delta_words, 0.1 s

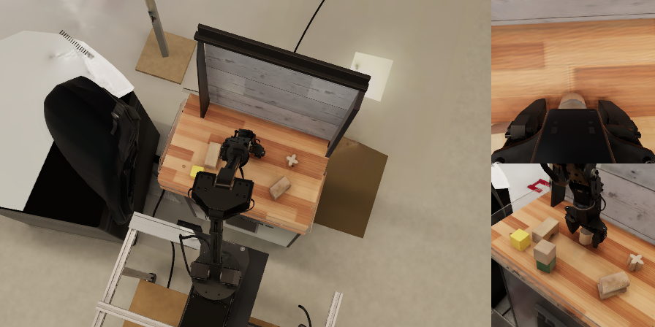R 14 1283 367, 9 97 23, 93 0 -36, 56. Camera 1305, 1 97 25, 100 -1 0

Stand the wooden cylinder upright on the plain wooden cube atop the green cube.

R right 0
